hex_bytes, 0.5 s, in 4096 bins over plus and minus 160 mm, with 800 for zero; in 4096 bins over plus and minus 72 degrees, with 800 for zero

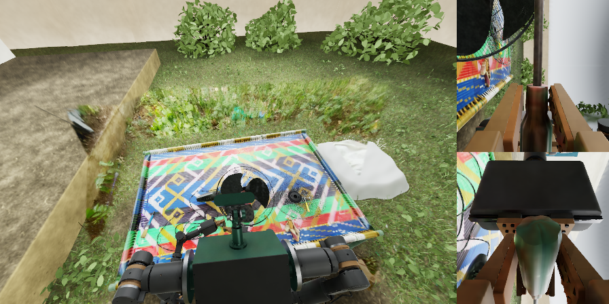R -56 1170 401, -97 0 23, 0 -100 0, 20. L -71 1170 450, 92 0 40, 0 -100 0, 15. Camera 1442, -2 73 68, 100 3 0

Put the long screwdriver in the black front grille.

800800800800800800FFF7FF7E77FA7FC8028055F4
